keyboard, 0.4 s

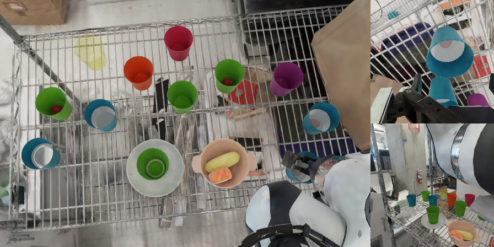R 281 731 99, 10 95 29, -94 0 35, 89. Camera 855, 0 97 26, 100 0 0

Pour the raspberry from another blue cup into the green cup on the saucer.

-
